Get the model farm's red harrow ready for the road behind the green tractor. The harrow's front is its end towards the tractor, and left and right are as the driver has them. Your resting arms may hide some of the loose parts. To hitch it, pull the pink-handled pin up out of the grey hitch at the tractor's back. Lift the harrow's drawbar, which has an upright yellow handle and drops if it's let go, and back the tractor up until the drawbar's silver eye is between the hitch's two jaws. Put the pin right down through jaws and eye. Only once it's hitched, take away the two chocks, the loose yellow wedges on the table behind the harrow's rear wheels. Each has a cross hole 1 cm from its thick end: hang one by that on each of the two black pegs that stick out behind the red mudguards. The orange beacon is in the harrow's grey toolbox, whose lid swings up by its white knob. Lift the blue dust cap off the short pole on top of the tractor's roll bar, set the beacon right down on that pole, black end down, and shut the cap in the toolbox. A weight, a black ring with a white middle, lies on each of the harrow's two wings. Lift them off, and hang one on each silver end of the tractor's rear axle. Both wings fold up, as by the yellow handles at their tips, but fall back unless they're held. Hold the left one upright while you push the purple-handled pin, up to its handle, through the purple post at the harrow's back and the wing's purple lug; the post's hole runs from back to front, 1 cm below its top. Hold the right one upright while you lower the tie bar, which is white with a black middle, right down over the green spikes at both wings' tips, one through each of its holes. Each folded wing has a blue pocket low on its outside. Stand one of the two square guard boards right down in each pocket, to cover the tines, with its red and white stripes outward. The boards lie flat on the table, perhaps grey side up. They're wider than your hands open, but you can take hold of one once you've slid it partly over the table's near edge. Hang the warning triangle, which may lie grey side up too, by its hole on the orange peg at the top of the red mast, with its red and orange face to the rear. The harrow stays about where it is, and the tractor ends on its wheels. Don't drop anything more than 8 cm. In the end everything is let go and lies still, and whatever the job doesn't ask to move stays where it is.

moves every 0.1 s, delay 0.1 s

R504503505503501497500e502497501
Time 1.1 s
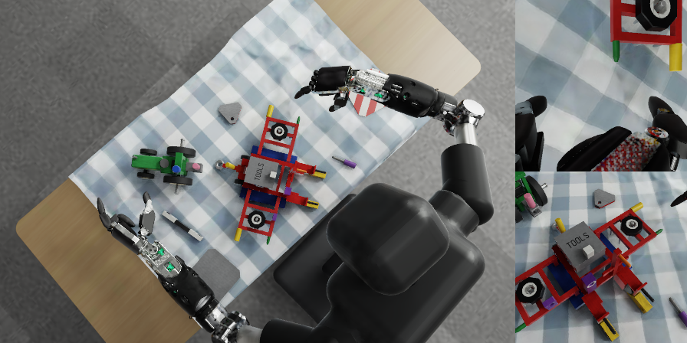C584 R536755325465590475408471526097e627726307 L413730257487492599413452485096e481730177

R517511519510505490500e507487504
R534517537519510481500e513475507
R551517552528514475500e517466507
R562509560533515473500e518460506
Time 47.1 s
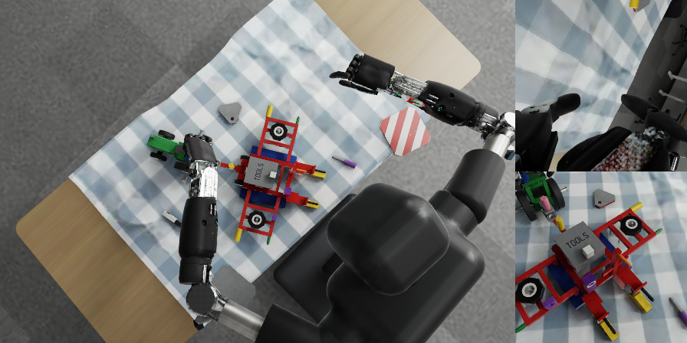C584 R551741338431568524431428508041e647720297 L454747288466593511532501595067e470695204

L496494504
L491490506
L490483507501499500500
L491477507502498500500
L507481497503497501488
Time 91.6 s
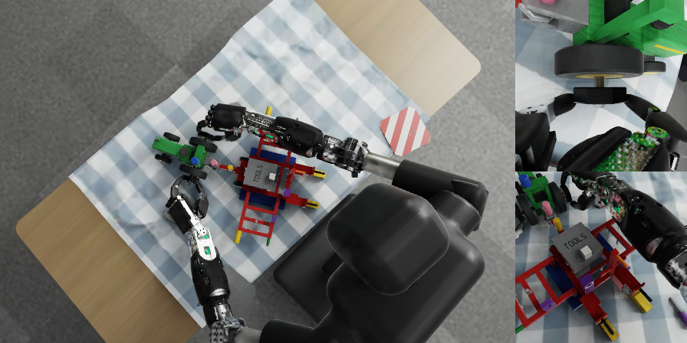C584 R460765305436574480424442528047e557732285 L448765270514526596421445526047e480729177

R499500497 L500502503
L500501501
hold
hold
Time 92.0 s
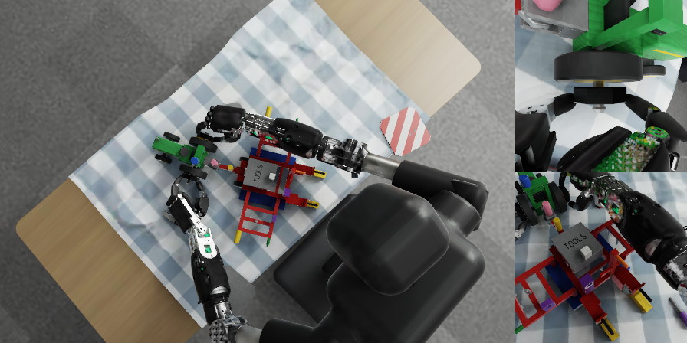C584 R460765304436574480424442528047e556732284 L448765271514525596421445526047e480729178

hold
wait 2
R500500500500500500520
R500500500500500500520
R500500500500500500511
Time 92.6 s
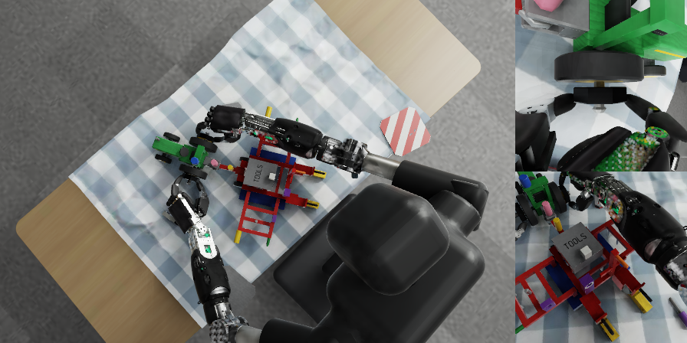C584 R460765304436574480424442528051e556732284 L448765271514526596421445527047e480729178

R500500500500500500505
hold
hold
R504498503
R509495506
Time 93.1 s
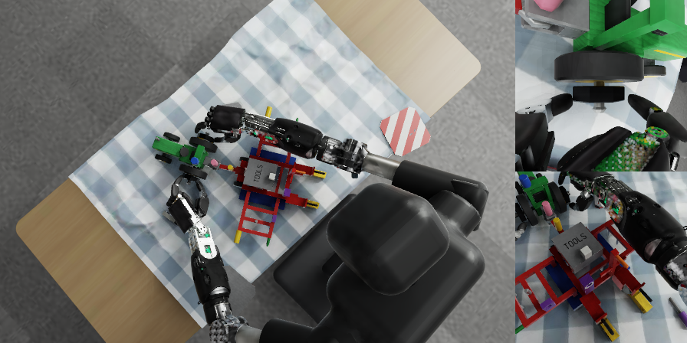C584 R460765304436574480424442527055e557732284 L448765271514526596421445527047e480729177

R512494509
R508495507
R507493504501501501496
R509491503
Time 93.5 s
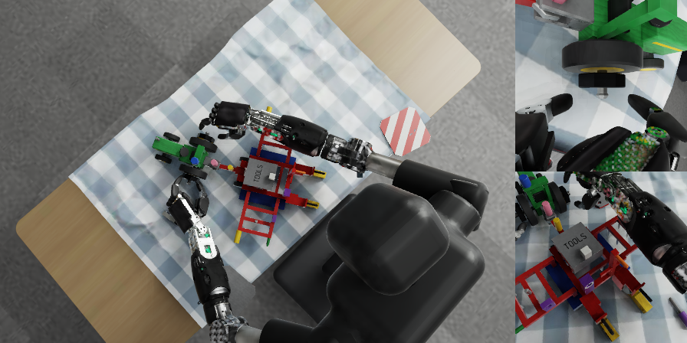C584 R464762306436574481424441527055e562736285 L448765271514526596421445527047e480729177

R510490503502501500500
R510489504
R510489503502500501500
R510490503502501501500
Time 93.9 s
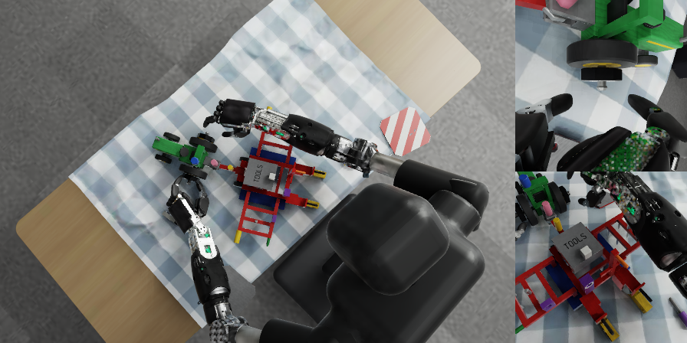C584 R467758307436575483424441527055e565740286 L448765271514526596421445527047e480729177

R506494502
R505493502502501500493
R507490501503501500493
R509488501504501501500
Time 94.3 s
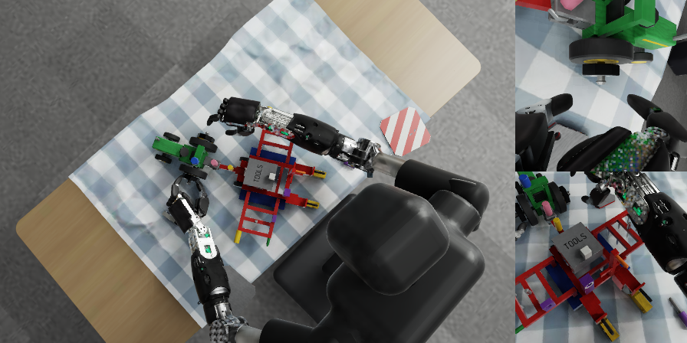C584 R470755308435575486425439526053e568742286 L448765271514526596421445527047e480729177

R509488501504501501500
R509488501504501500500
R508488501504501500500
R508489501504501501500
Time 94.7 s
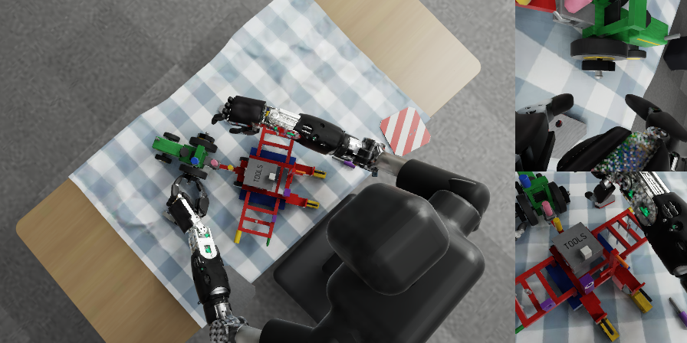C584 R473750308434575491426437524051e572744287 L448765271514526596421445527047e480729177

R505494501
R502499501
hold
hold
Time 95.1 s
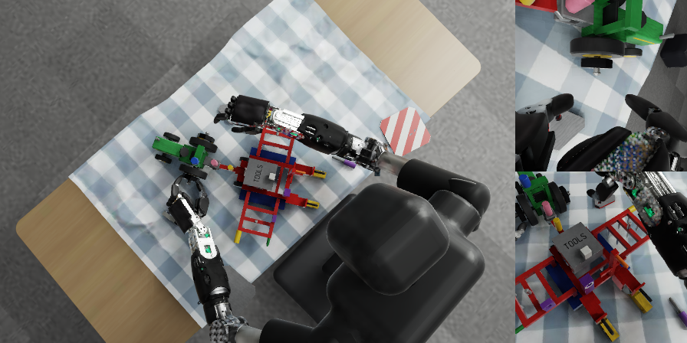C584 R475747308433574493426436522051e574745287 L448765271514526596421445527047e480729177

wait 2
R504499503e503502500
R516498510498500503500e511508498
R532496521497500506500e522514495
R549496532499501507500e531519493
R565494540502502508500e538520490
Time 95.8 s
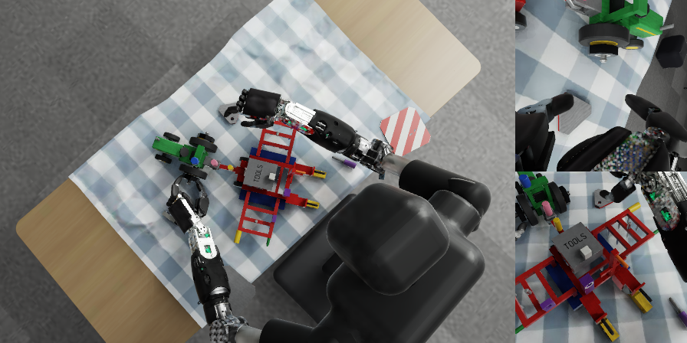C584 R484746313430571491430433523051e580748286 L448765271514526596421445527047e480729177

R581494544506504507500e544520487
R592494543510506504500e547518484
R597493538514508501500e547514483
R594492529516508497500e544509483
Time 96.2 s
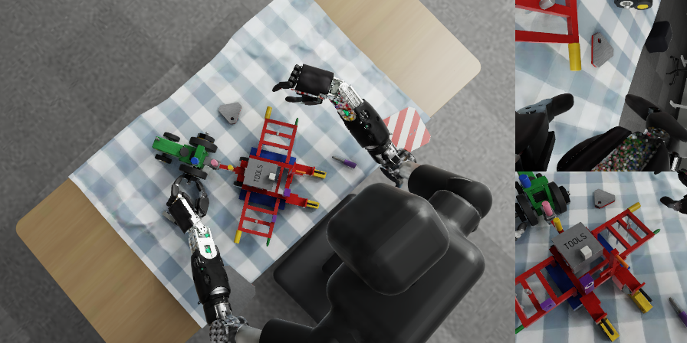C584 R518744330425566503436425518051e597756281 L448765271514526596421445527047e480729177

R582492519516507494500e538505484
R563493511513505494500e529502487
R538495505508503496500e517501492
R515497502503501498500e507500497
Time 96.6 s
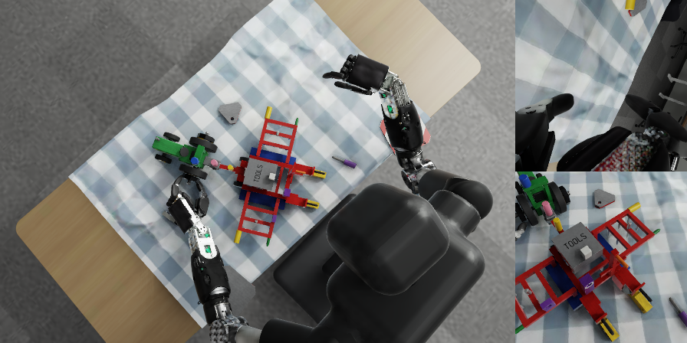C584 R548741338430568523432427508051e611758275 L448765271514526596421445527047e480729177

R503499500
hold
hold
hold
L500500500500500500520
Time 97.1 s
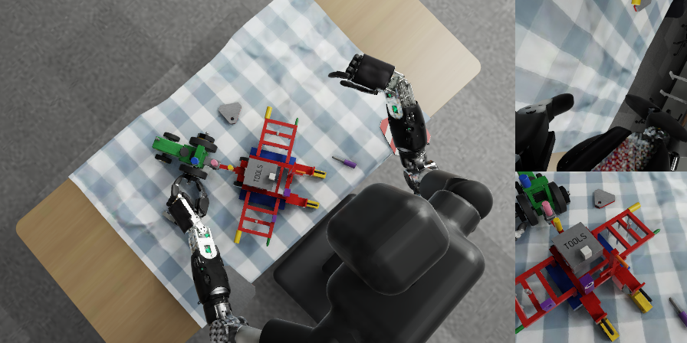C584 R551741338432569524431428508051e613758275 L448765271514526596421445527047e480729177

L500500500500500500520
L500500500500500500511
hold
hold
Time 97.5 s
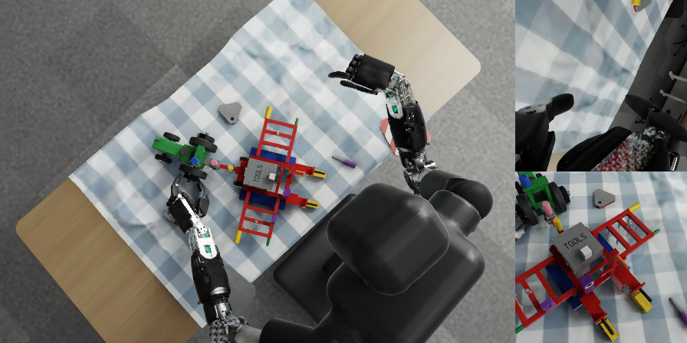C584 R551741338431569524431428507051e613758275 L448765271514526596421445527055e480729177

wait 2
L499498492
L498496485
L502491480497502502500
L509486479494504505500
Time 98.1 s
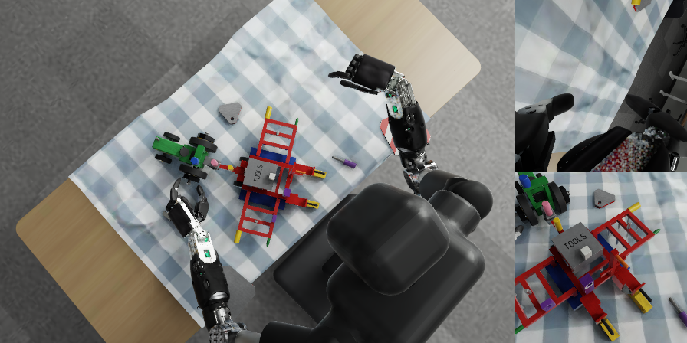C584 R551740338431569524431428508051e613758275 L448764267515527595421445528056e480727173

L518483485490506509500
L525482493488508511500
L528480499488510511496
L527481500487510511500
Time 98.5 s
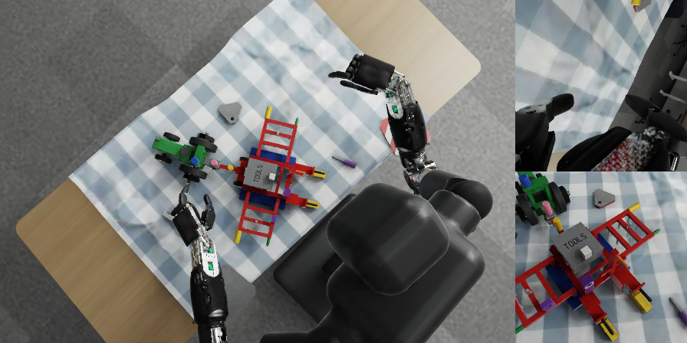C584 R551741338431569524431428508051e613758275 L456757262519543588432441544056e477719165

L524482503487509512500
L522484504488509512500
L521485505488510511500
L520486505488510511500
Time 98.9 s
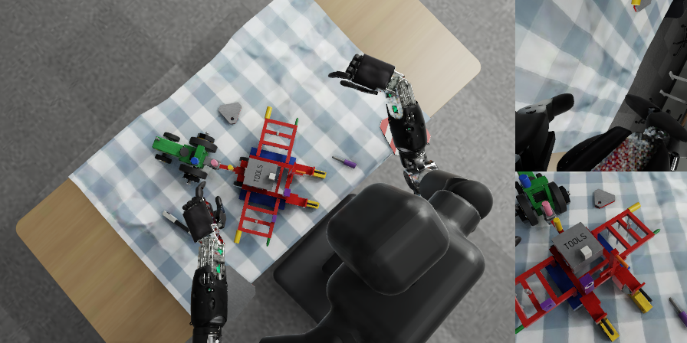C584 R551741338431569524431428508051e613758275 L467752263521563575449442563056e473711164

L519487506488510511500
L518488506488510511500
L517488507488510512500
L516489507488510512500
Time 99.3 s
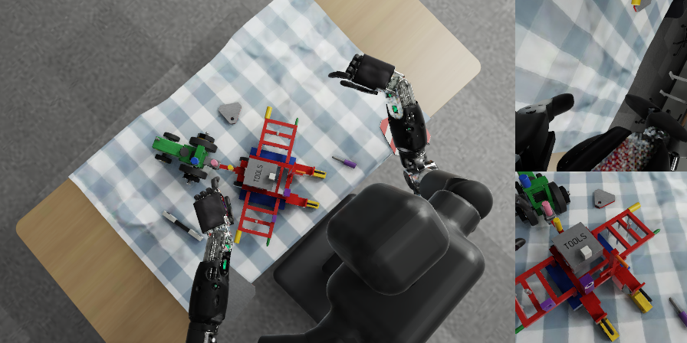C584 R551741338431569524431428508051e613758275 L474748264520579558468450580056e470704168

L516489508488510511495
L516490508488510511495
L519491510488511511500
L521491510488511511500
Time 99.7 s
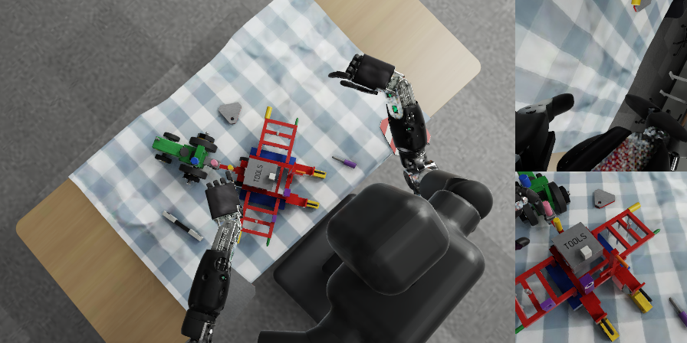C584 R551741338431569524431428508051e613758275 L481745266513592538487463592053e467698176

L523492511489511511500
L524493511489511511500e500493530
L526494511489511510494e501494532
L526495510490510509494
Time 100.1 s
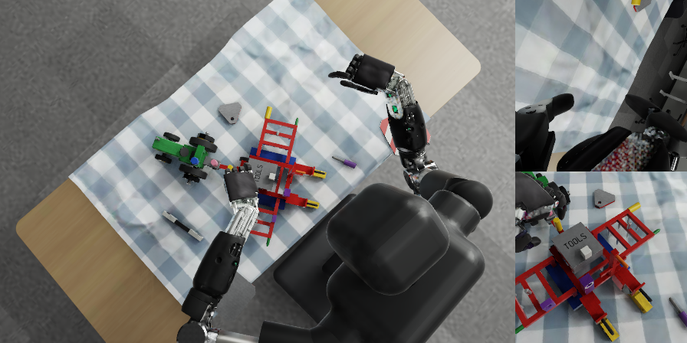C584 R551741338431569524431428508051e613758275 L489743270502598519506481598051e467693187

L519496508493507507500
L515497507495505505500
L513499506496504504500
L512499506497504503500
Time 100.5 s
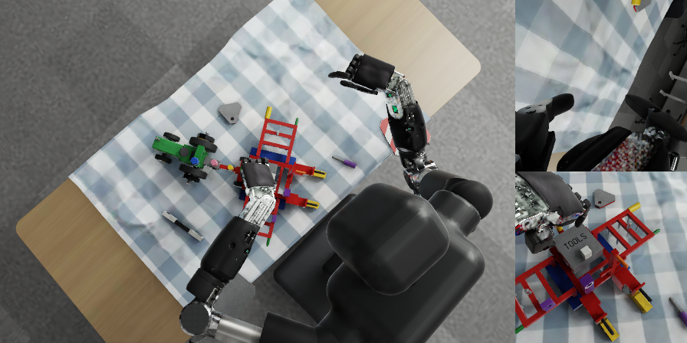C584 R551741338431569524431428508051e613758275 L497742272494599508516493598047e468691197

L510499504497504502500e504487515
L508499503498503502500e504484514
L506498504499502503500
L507499504498502502500
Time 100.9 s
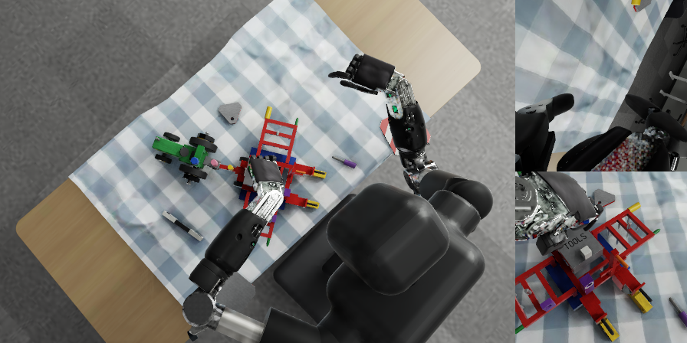C584 R551741338431569524431428508051e613758275 L500742273491600505521497598047e469687202

L507499503498502502500
L507499503498502502500
L505500502e504488509
L502500502e503489506
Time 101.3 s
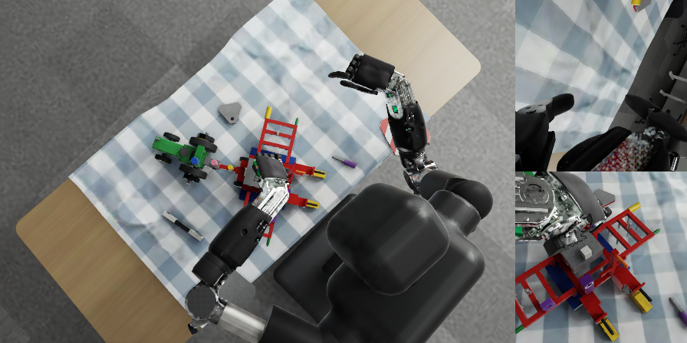C584 R551741338431569524431428508051e613758275 L503742274489599502523501597047e470685205

L500498502
hold
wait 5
L504504497501501500495
L508508495501501500495
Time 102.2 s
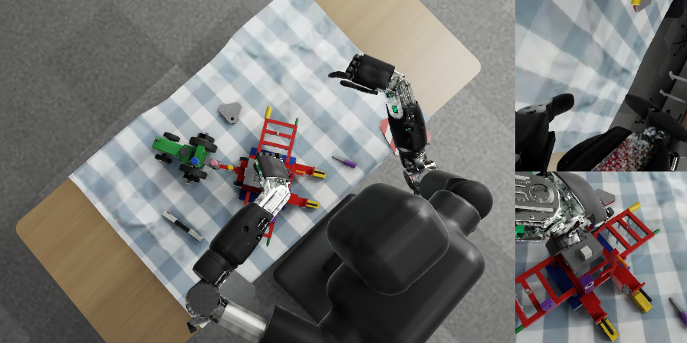C584 R551741338431569524431428508051e613758275 L503742274489599502523500597045e471683207

L509510494499500500495
L507508496499500500495
L504507497500500499495
L502508498500500499495e501498503
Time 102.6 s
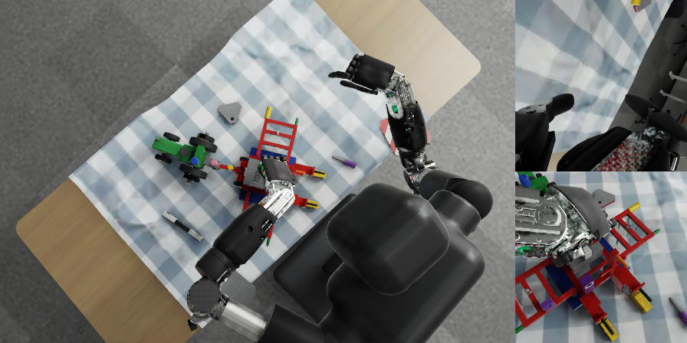C584 R551741338431569524431428508050e613758275 L506745273489599503523500597037e471684208

L501508499500500500495e502497504
L500505500
L501506500
L501506500
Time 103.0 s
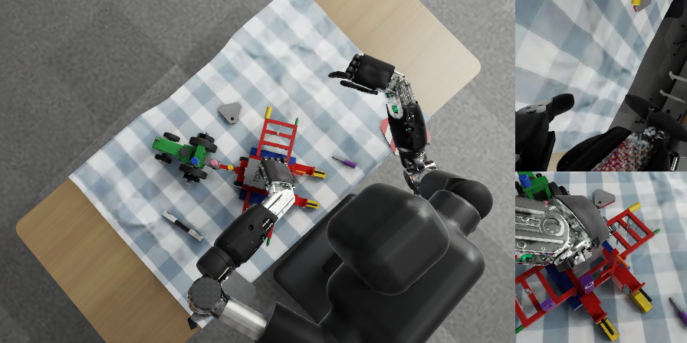C584 R551740338431569524431428508050e613758275 L507748272489599503523500597031e471684209

L501504499499500500495
L500502499500500500495
L500501500500500500495
L500501499500500500495
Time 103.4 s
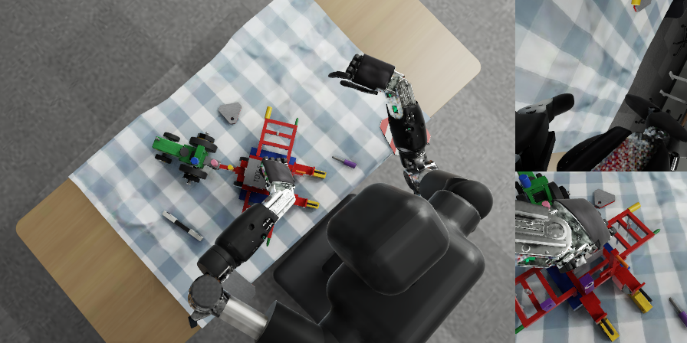C584 R551740338431569524431428508050e613758275 L507749272489599503523500597024e472685209

L500501499500500500495
L500501499500500500495
L499500500500500500495
L500500500500500500495
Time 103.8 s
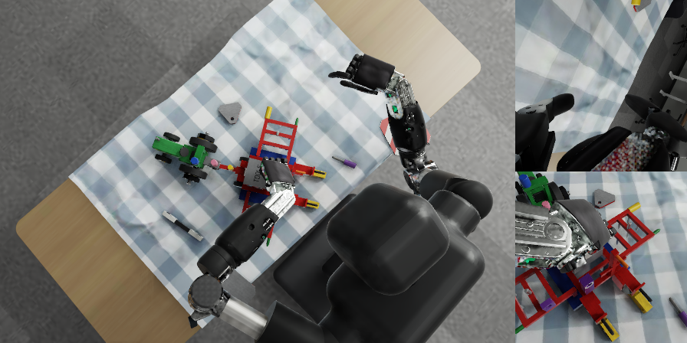C584 R551740338431569524431428508050e613758275 L507749272489599503523500597016e472685209

L500500499499500500495
L500500499499500500495
L500500499500500500495
L500500500500500500509
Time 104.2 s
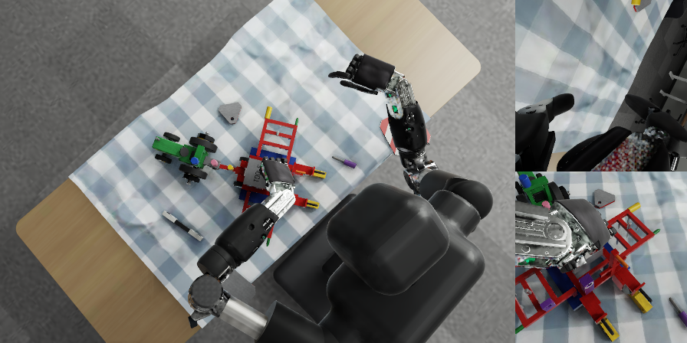C584 R551740338431569524431428508050e613758275 L507749272489599503523500597016e472685209

hold
hold
hold
L498494500499500497500
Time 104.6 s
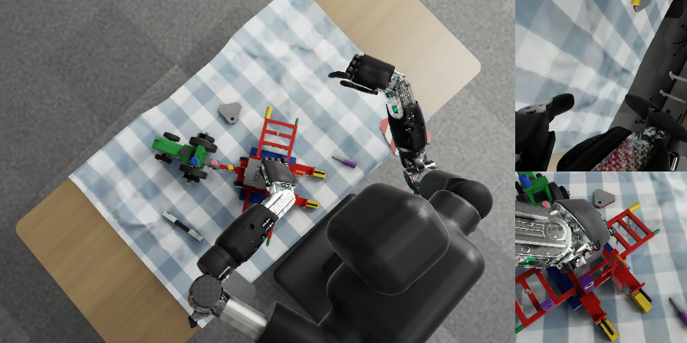C584 R551740338431569524431428508050e613758275 L507749272489599503523500597016e471685209

L496487500498500495500
L494484501499500495500
L492483503500500496500
L490484504500499496500
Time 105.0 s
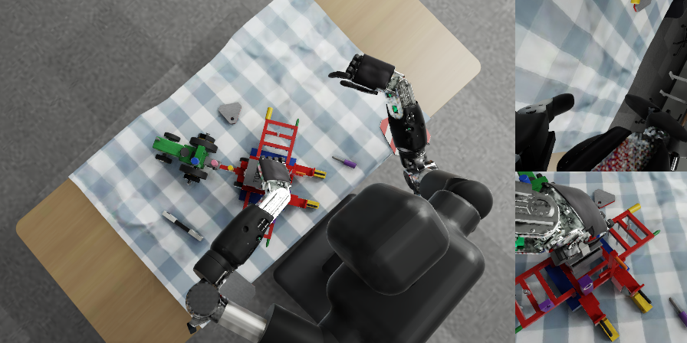C584 R551740338431569524431428508050e613758275 L506745272495600500524501597016e470684206

L489484504500499495500
L487485504500499494500
L486486505499499494500e498491492
L485489505498499489500e498495492
